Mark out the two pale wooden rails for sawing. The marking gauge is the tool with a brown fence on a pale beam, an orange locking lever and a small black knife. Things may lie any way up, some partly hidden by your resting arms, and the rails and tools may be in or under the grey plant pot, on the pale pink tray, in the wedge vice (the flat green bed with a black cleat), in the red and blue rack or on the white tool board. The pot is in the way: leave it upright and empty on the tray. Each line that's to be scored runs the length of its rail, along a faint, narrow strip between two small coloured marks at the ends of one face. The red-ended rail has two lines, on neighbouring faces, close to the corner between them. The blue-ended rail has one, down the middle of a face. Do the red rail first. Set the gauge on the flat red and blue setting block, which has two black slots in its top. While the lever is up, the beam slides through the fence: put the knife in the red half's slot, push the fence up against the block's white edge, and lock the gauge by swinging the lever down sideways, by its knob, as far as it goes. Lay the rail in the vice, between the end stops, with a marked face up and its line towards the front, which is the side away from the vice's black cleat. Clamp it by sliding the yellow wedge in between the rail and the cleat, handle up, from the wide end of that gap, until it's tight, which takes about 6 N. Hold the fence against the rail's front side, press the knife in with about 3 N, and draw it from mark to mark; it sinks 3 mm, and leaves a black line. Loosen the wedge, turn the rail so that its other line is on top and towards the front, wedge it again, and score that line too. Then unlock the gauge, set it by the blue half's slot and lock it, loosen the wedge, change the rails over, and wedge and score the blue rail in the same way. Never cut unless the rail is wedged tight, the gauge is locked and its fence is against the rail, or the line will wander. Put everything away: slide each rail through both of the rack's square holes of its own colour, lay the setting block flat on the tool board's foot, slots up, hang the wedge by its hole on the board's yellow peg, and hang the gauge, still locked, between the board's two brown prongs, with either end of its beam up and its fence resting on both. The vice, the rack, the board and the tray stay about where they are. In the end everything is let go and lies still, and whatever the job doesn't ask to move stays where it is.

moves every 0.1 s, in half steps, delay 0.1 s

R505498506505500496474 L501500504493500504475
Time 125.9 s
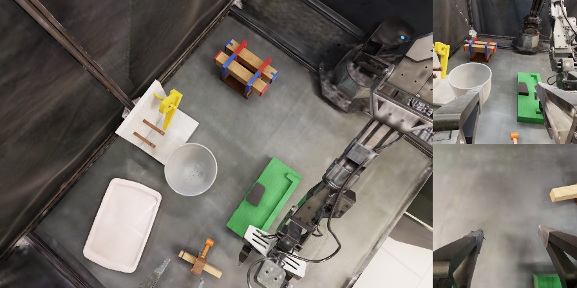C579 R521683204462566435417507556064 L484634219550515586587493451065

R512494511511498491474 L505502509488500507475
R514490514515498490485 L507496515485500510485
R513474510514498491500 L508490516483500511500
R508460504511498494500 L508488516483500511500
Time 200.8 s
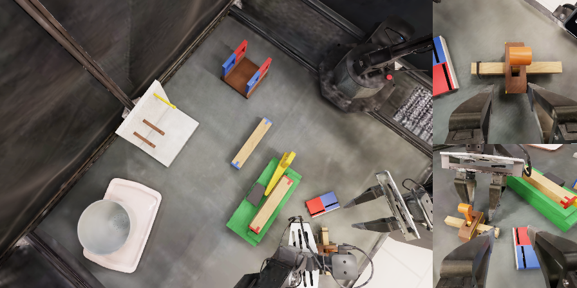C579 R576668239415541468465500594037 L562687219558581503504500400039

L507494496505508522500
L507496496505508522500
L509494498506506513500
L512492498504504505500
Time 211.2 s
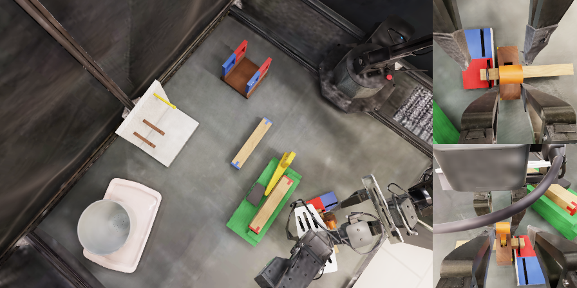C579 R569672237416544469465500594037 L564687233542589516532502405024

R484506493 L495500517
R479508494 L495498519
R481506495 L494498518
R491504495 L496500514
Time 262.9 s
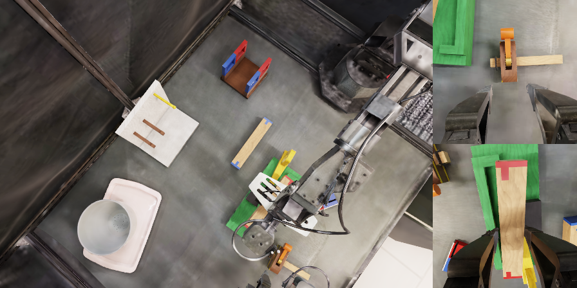C579 R531673247494599491425501567028 L533676205522588542586503449043

R506508492506488498490 L497504497
R508506491505486496490 L497502497
R506500492503490497490
R506496495
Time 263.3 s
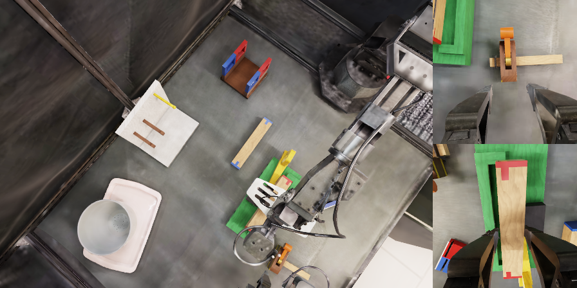C579 R531676246496600496421499561028 L533676205522588542586502449043

R505492493
R505490493
R506490495
R505490493
R506490495
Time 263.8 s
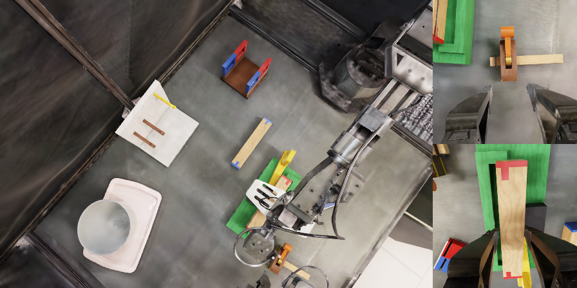C579 R532676246496600497420499560028 L533677204522588541586502449043

R503490497
R500490497
R500492497
R499492498
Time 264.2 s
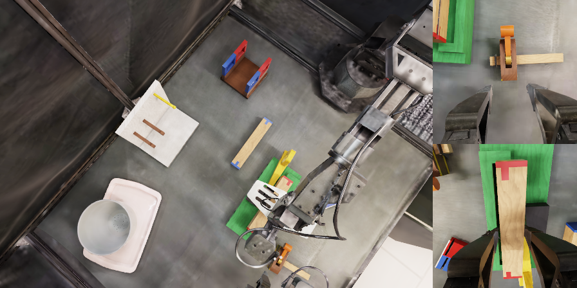C579 R532676246497600497420499560028 L533677204522588541586503449043

R499494498
hold
hold
hold
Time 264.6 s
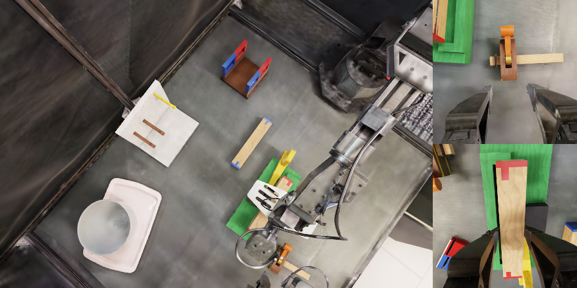C579 R532675245496600496420499560028 L533677204522588541586503449043

hold
R503508500 L506518508
R505514503 L510538515
R504512502 L509534514
R507518505 L505528516
R506520508 L505526519
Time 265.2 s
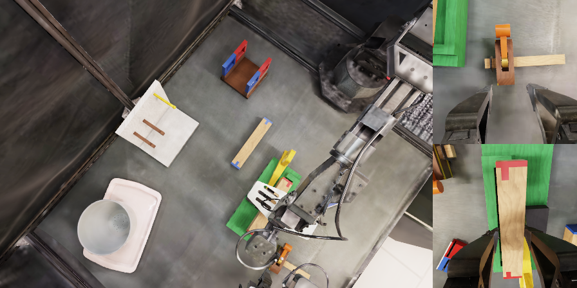C579 R532675245495600495420499560028 L534681205522588541586503448043

R508524509 L506528521
R508524509 L506526521
R508524509 L505518519
R509522511 L505508516
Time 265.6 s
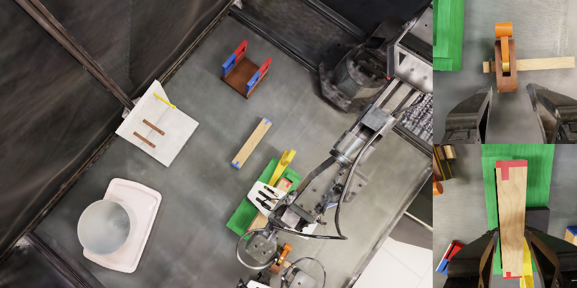C579 R532676244495600494420500560028 L535686206521589541586503448043

R513524515 L506500513
R517522517 L506496513
R517518517 L504496512
R516516513 L504496512
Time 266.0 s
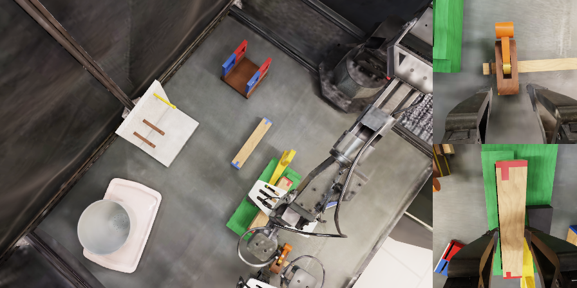C579 R533678245495600495420499559028 L535687207521589541586503448043

R515516509 L506496511
R510516510 L505496509
R509516508 L502496506
R508514506 L501498502500500500489
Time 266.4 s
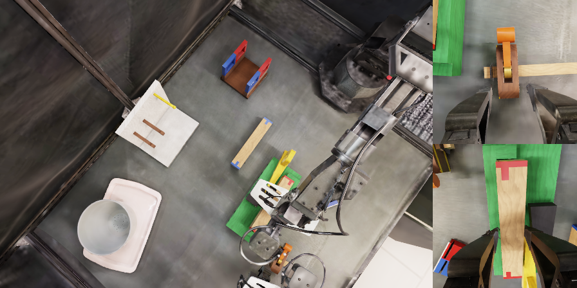C579 R534679246495600494419499559028 L535687208522588541586503449043

R508514506 L501498502500500500489
R508512506503502497514 L500498500500502500460
R508514506503502497513 L500500500501502502466
R508514506503502497511 L500500500501500502477
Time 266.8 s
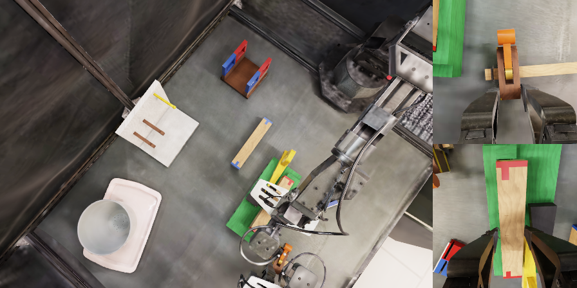C579 R534679246495600494419499559034 L536687208522588541586502449024

R508512506 L500500500500500500476
R507512505 L500500497500500500477
R504510505
R501508504
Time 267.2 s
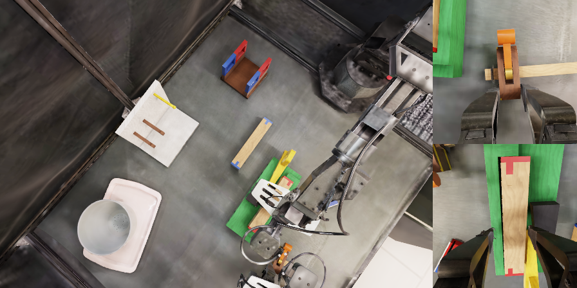C579 R535679246496600495420500560039 L536687208521588542586503449024

R501508504
R501506504
R498504501
hold
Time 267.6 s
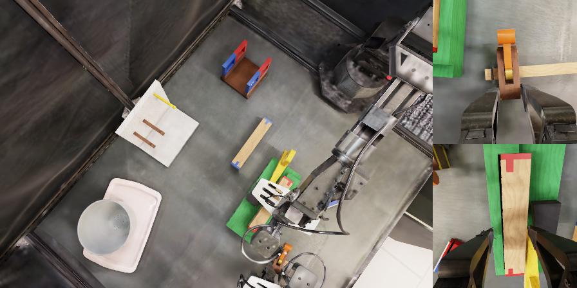C579 R535680246496600495420500560039 L535687208521588542586503449024

hold
hold
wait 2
R499478498
R500458500
